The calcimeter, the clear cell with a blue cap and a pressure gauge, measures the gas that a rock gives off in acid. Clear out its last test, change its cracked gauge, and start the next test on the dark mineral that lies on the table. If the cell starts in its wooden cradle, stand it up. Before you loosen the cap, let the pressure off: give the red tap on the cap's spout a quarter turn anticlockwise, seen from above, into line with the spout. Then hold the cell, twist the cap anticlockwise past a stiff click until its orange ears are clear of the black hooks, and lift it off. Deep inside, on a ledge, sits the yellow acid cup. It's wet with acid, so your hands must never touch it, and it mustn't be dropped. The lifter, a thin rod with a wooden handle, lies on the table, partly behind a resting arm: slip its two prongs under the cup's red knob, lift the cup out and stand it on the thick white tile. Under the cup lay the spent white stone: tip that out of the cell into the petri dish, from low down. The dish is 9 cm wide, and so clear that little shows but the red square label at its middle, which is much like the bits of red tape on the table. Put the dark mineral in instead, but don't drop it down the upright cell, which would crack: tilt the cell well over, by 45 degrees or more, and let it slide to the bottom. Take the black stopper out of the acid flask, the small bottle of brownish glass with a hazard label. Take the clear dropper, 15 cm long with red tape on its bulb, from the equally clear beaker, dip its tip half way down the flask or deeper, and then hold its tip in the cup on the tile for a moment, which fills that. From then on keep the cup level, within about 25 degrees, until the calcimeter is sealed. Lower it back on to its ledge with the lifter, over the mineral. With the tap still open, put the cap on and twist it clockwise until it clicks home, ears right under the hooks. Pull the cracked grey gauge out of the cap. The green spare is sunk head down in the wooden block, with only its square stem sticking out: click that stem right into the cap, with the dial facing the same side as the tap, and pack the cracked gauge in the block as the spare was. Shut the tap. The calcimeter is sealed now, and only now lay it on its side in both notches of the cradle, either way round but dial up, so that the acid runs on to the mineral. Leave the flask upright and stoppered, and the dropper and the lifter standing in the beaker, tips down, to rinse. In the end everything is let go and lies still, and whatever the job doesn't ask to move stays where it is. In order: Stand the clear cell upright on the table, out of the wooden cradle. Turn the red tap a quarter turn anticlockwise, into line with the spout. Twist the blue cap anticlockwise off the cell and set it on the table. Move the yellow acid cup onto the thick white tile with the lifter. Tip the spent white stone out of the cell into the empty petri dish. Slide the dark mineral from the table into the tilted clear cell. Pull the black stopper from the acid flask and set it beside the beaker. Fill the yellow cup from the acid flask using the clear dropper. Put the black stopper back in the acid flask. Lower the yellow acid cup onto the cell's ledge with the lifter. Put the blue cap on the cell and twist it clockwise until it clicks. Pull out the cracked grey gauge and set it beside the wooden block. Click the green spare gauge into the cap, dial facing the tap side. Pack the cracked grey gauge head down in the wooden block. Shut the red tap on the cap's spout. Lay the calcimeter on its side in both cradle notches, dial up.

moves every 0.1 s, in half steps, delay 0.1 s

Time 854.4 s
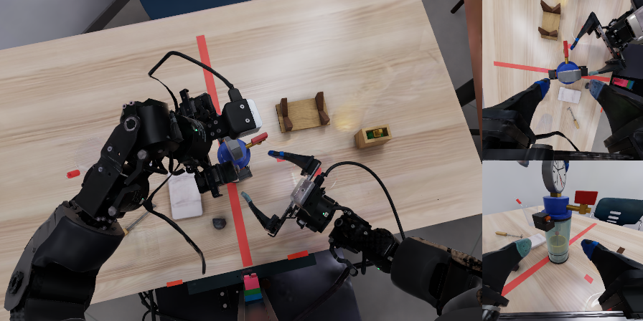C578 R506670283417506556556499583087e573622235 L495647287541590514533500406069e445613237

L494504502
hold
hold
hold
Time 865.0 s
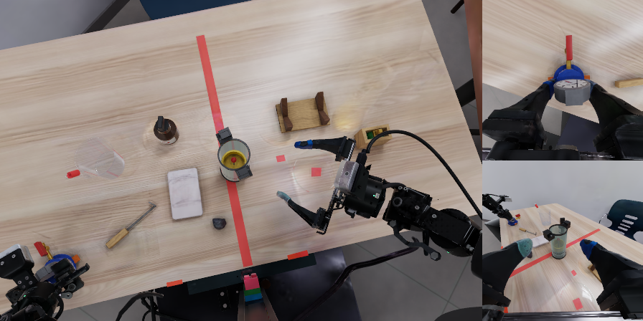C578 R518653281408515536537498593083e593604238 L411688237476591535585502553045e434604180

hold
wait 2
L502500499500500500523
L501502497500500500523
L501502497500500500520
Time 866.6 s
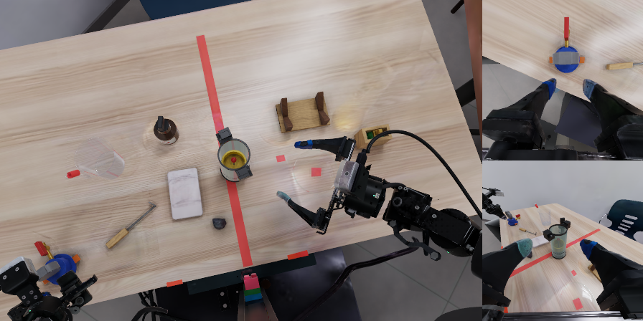C578 R518653281408515536537498593083e593604238 L420680229474593525581507558046e433596176

L552498554497488491482
L543494566499492492490
L533492569502494493485
L530494572504494492485
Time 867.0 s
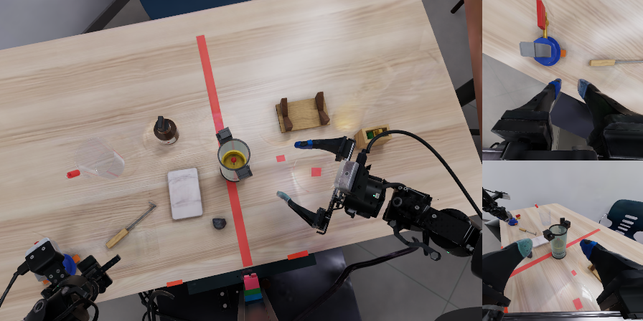C578 R518653281408515536537498593083e593604238 L431681239479596518577505564024e436606181

L525494574504496494491e518552542
L525504570503492495493e541568541
L534514565502488493494
L533514561501488496500
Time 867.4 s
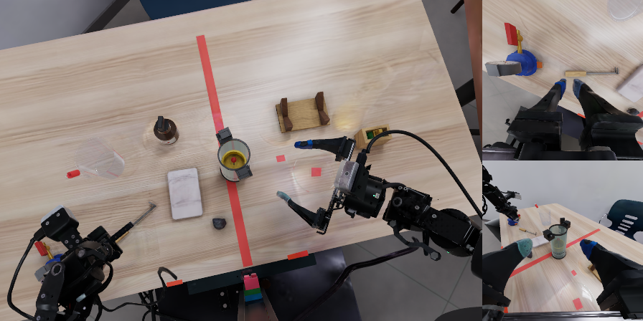C578 R518653281408515536537498593083e593604238 L435681251481596520575502566010e440615188

L521510539499492496500e543542534
L520512529498492494493
L513512527499490498493
L516512528500492500500
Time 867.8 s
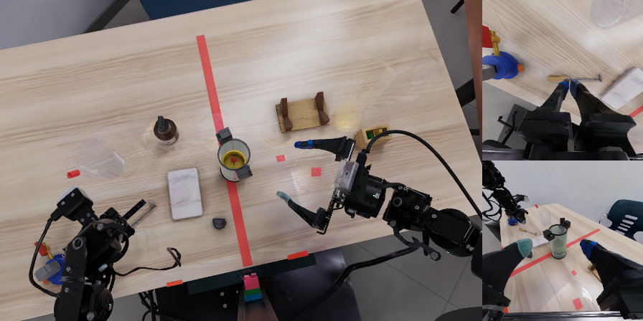C578 R518653281408515536537498593083e593604238 L440683259481596518572501570001e447623195

L519512519499494496500
L511510515499494498500
L508508512e533516516
L510506511497496497500e537516515
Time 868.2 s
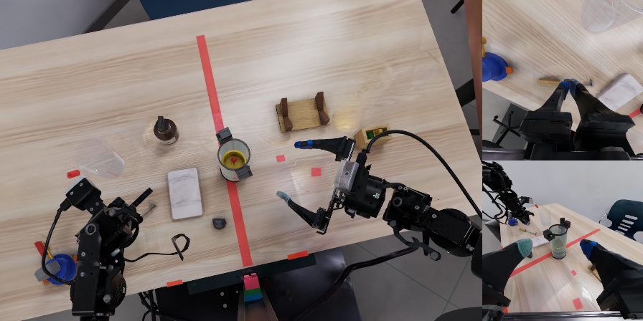C578 R518653281408515536537498593083e593604238 L443685263481596518570501572000e452627199

L508504512499494496500
L504504513
L506506511
L503502508e522508510
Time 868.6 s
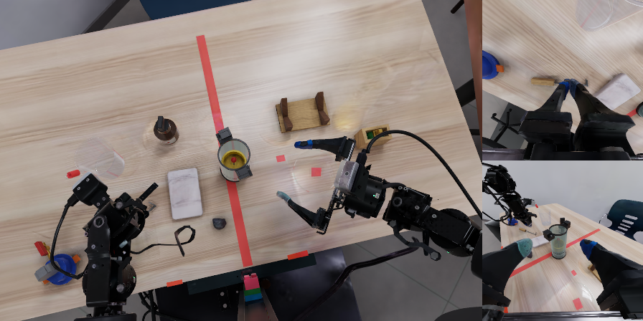C578 R518653281408515536537498593083e593604238 L445687265482597516568500573000e457629202

Le521506506
hold
L495500497
hold
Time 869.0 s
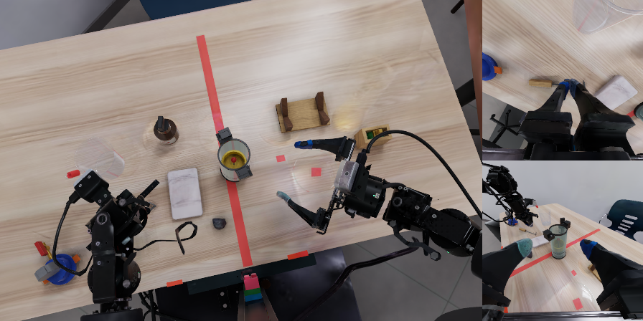C578 R518653281408515536537498593083e593604238 L445686266481597517568500573000e460630203

hold
hold
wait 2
L502518499499504498500
L504534501499508498500
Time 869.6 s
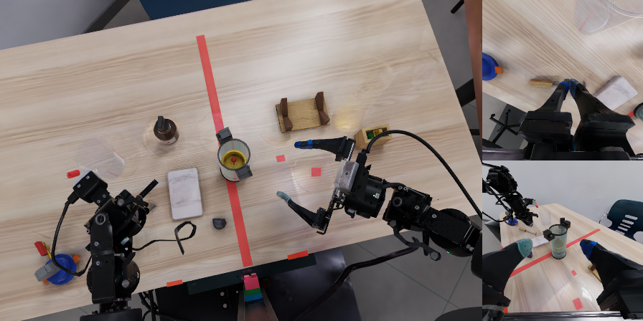C578 R518653281408515536537498593083e593604238 L445687266482597517568500573000e460630203

L511534494
L515526489499500498500e537508498
L523514480497492499500e546508491
L532508468496484495500
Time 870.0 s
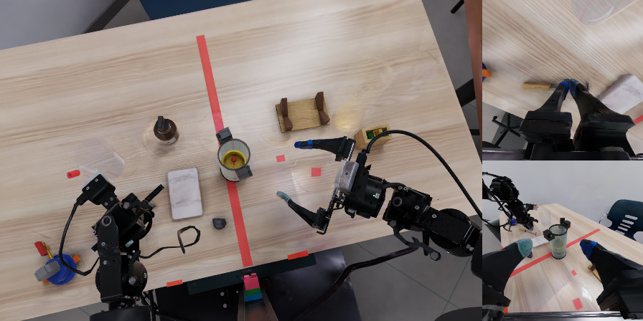C578 R518653281408515536537498593083e593604238 L447692265483597517570500571000e464630203

L527500466496480493500
L520498466496476493500
L508478479495474491500e529502499
L500460494494474489500e521502512
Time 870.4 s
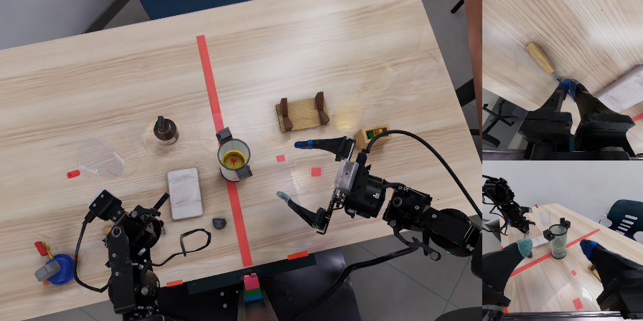C578 R518653281408515536537498593083e593604238 L451693258486599510560501580000e469631200

L473462507496480489514
L453476509496488487514
L442488504492494490524
L450494502493496492515e479498532
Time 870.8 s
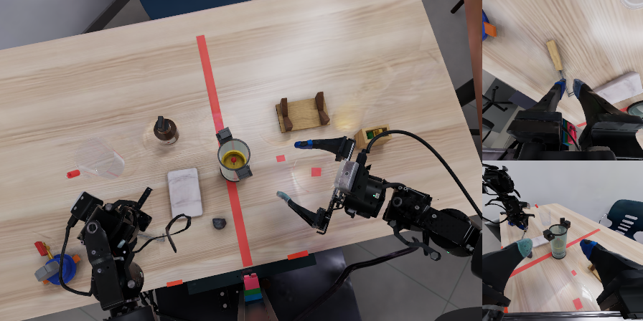C578 R518653281408515536537498593083e593604238 L447688257495600503550500587016e468631204

L465496501495498491509e490498528
L479498501498496494500
L485498501498498494514
L484498501498498494513
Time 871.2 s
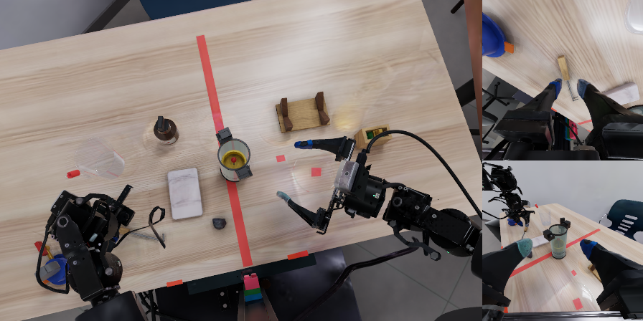C578 R518653281408515536537498593083e593604238 L441687257500600500549500587030e465631208

L475496502499498498508
L482498502499500496500
L484498501497500497500
L482498502497498497500
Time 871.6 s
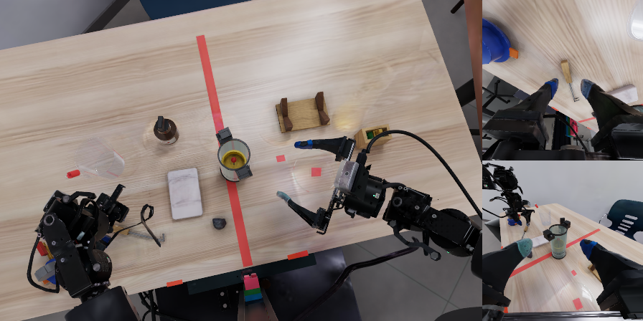C578 R518653281408515536537498593083e593604238 L438687257503600498548500588040e462630210

L482498502
L487498500
L494498502
hold
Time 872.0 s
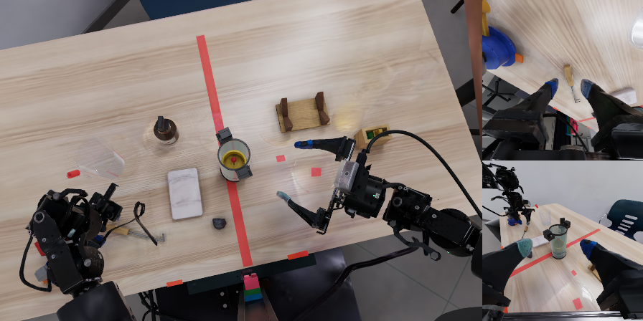C578 R518653281408515536537498593083e593604238 L436687257505600497548501588040e460630211

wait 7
L501508497
L503516497
L504520494
L504518494
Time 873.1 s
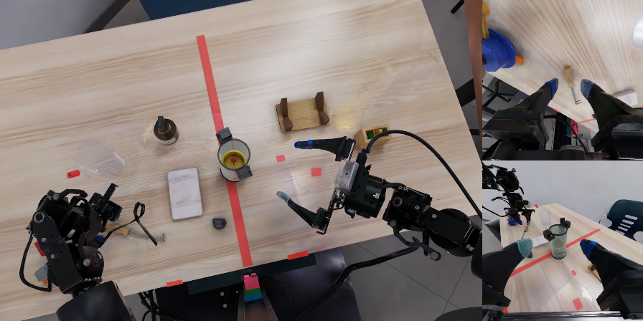C578 R518653281408515536537498593083e593604238 L435688257504600497548501588040e460630211

L506516498
L506518498
L504518499
L504516499
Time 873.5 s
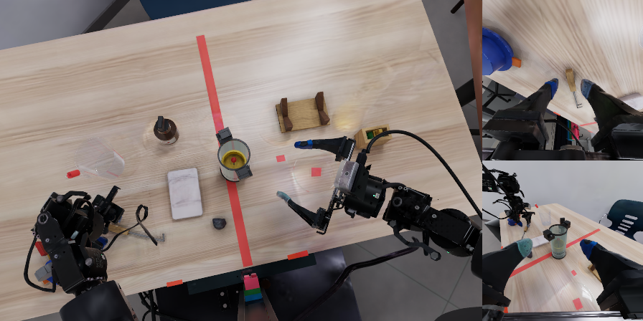C578 R518653281408515536537498593083e593604238 L435691256504600497548501588040e461630212

L503508501502498499461
L503504503502498499461
L503502503501500502474
L503502501501500502489
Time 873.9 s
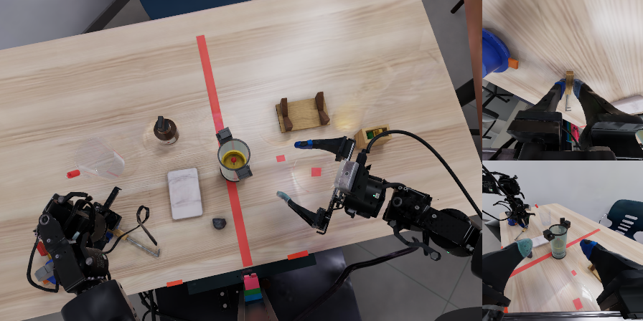C578 R518653281408515536537498593083e593604238 L435693256504600497547501588012e461630212

L504502501500500500489
L503502501500500500489
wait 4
L513458506509506501490
L523414511516512503490
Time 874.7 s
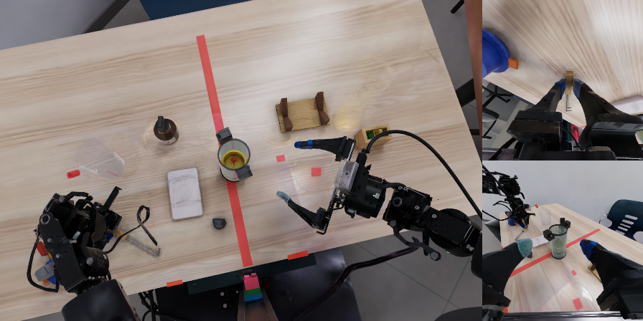C578 R518653281408515536537498593083e593604238 L436692257504600498548500588012e462630211

L539404523534524508490
L554418530547534514490
L568430528548538511490
L566430529548538511490
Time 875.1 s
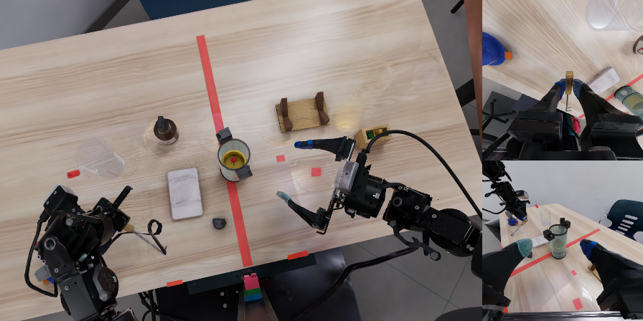C578 R518653281408515536537498593083e593604238 L444676261501598521562483577012e466630200

L559428527549536513490e503482427
L560426522549536513490e492478425
L554424516547538516490
L554420518548538511490
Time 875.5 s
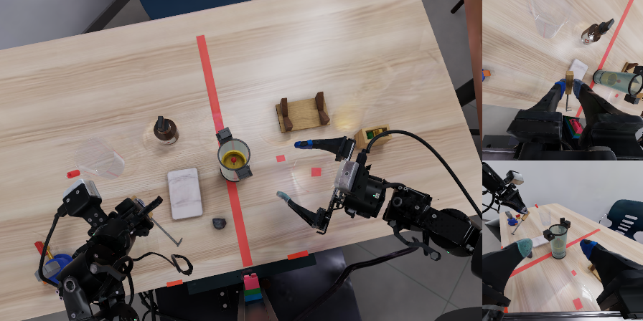C578 R518653281408515536537498593083e593604238 L456662267502584554580466550012e470628188

L552416516548536511490
L547414516549536513490
L550418517549536513490e479476463
L551422519549536513490e472480473
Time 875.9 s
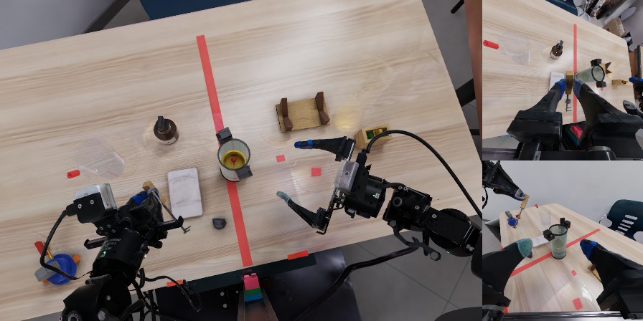C578 R518653281408515536537498593083e593604238 L466645271512561579591462516012e471624179

L559432525547538514490
L561438532545538515490
L566454541546540516490
L570466551546540516490
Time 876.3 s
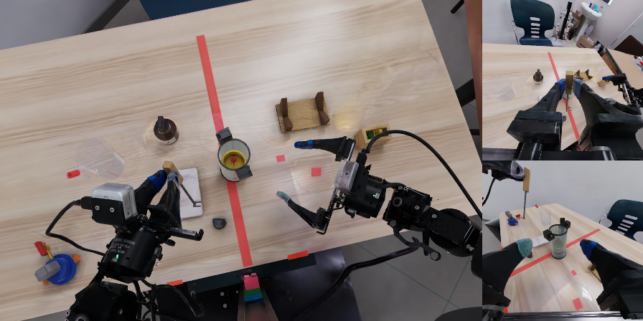C578 R518653281408515536537498593083e593604238 L477631277529532590594472480012e467623178

L576482557544540517490
L578486563544538517490
L561512549530530513490
L540534533520520508490e468508549
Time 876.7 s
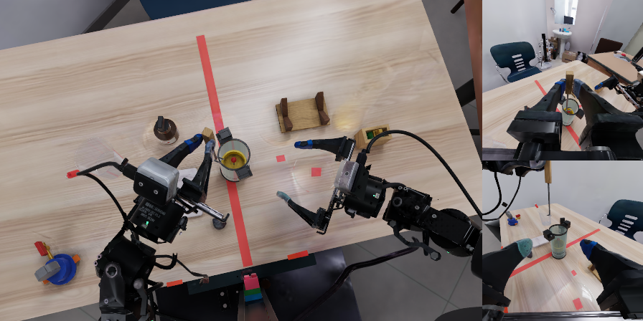C578 R518653281408515536537498593083e593604238 L492626290551506586586496449012e463628190

L520532515508510504490e472500524
L506520504497504505490
hold
hold
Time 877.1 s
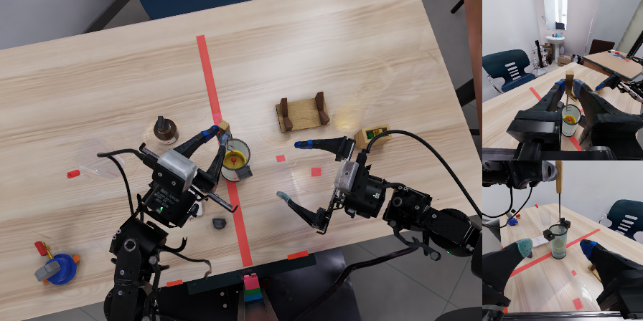C578 R518653281408515536537498593083e593604238 L495631291555504584584498445013e461629195

hold
hold
hold
hold
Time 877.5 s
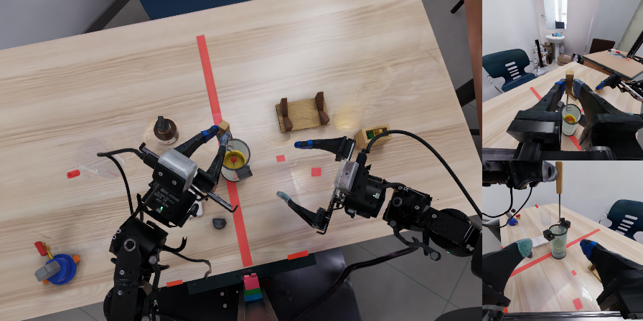C578 R518653281408515536537498593083e593604238 L495631291555505584584499445013e460628195

hold
hold
L499520498
L497542497
L491560499
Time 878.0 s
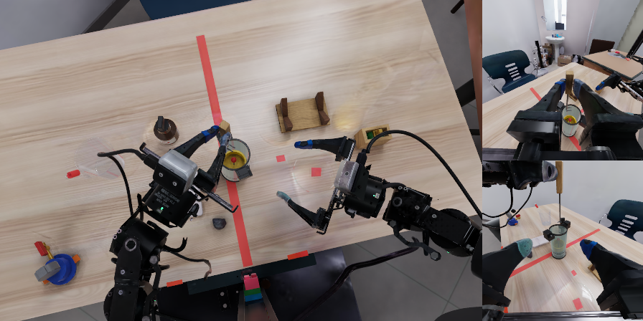C578 R518653281408515536537498593083e593604238 L495632291555504584584500445013e460628195

L488560502e478496511
L492538503e477496512
L493532504
L495528504
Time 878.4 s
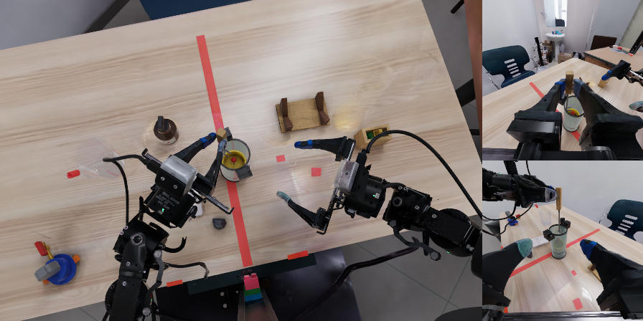C578 R518653281408515536537498593083e593604238 L493641292555505584584499445013e457628196

L494528502
L500524500
L500520500
L498522501e488498508
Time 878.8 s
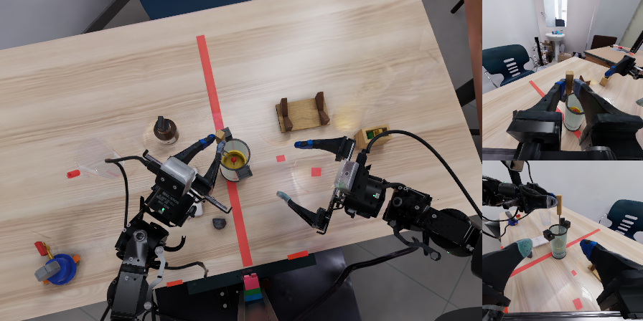C578 R518653281408515536537498593083e593604238 L492645292555505583584499445013e457628198

L498520501e488498508
L499520498
L499520498
L500516500
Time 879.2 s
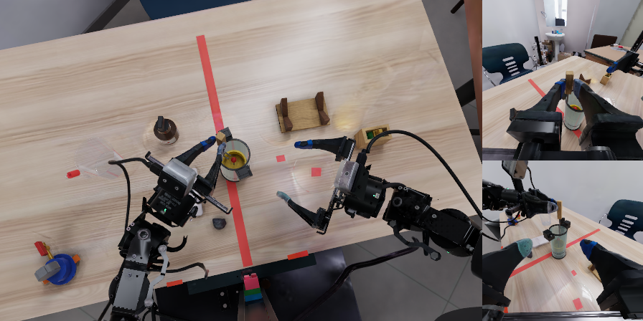C578 R518653281408515536537498593083e593604238 L493648292555505583584499445013e456628199

L500510500
L500504500
hold
hold
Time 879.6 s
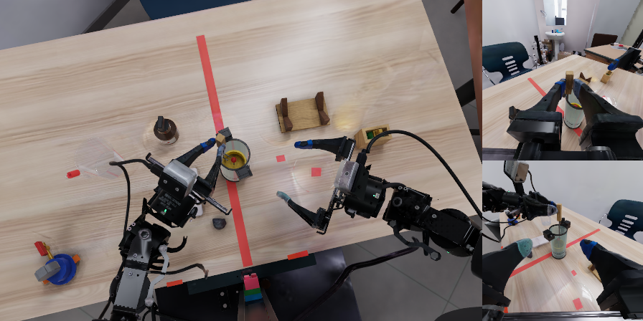C578 R518653281408515536537498593083e593604238 L492650292555505583583499445012e456628199

L504502499
L508502497
L511502494
L515500493
L516500491
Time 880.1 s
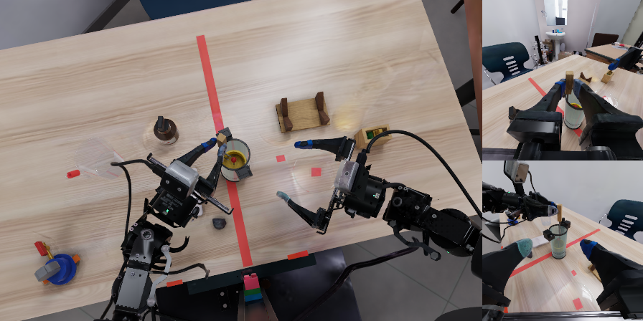C578 R518653281408515536537498593083e593604238 L493650292554506584584500446012e456628199

L516498491
L515500489
L517500488
L512498492
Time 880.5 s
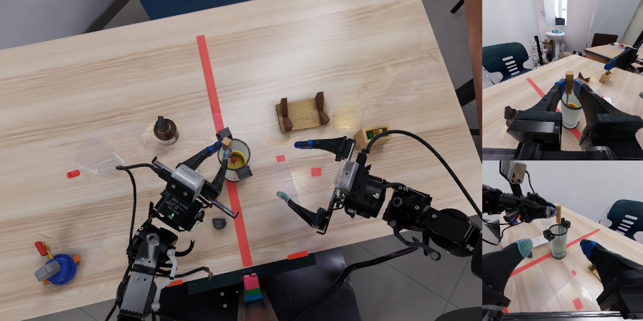C578 R518653281408515536537498593083e593604238 L495650290554505584584500446012e457628198

L508498497
hold
hold
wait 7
R487526504499502498500 L499494498
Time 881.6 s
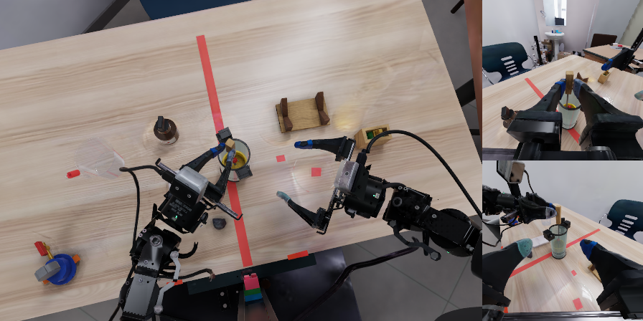C578 R518653281408515536537498593083e592605238 L497650290555505584584499445012e457628197

R473554507496504495500 L499486498
R475550506496502495500 L497486499
R479552507498502494500 L496478501
R477560512497504492500 L494468502
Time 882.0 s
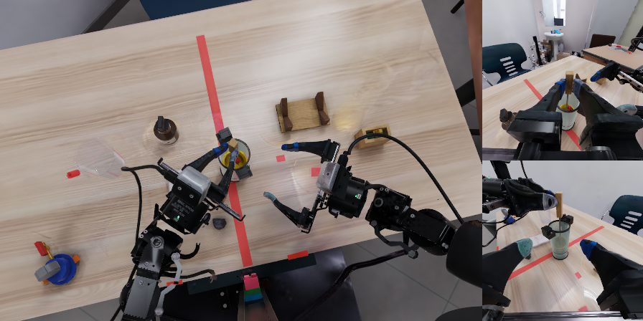C578 R513660282409517537538499593083e587611239 L498648289555506583583499445012e458628196

R479552507498502494500 L494468502
R477550508498502494500 L494456502
R474560511497504492500 L492448501
R479550507498502494500 L492450501
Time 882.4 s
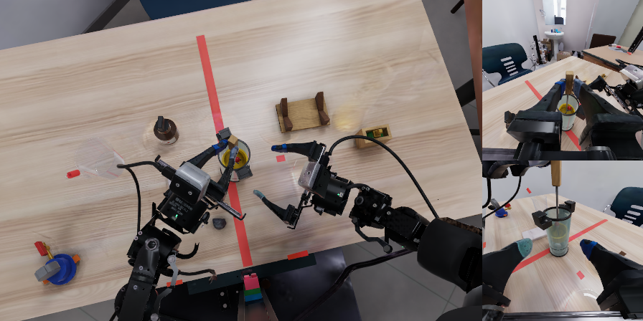C578 R509670284410521539540499592083e580617240 L498641289555507583584499445012e457628195

R492524503 L494444502
R503508503 L496440499
R503502501 L494422502
L494422502
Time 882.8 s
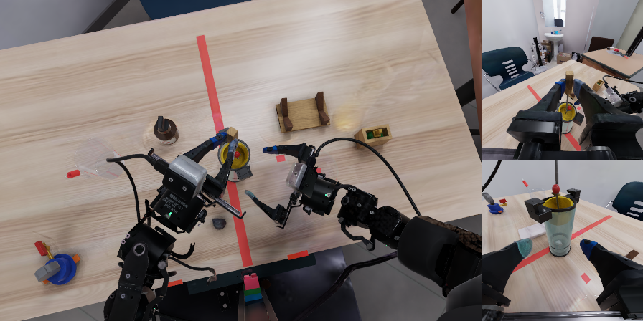C578 R506675284411522539540499592083e575620241 L498631289555508583583498445012e456627194

L480428496508500497490
L466428494511498496490
L445462487508498499490
L434488478506500500490
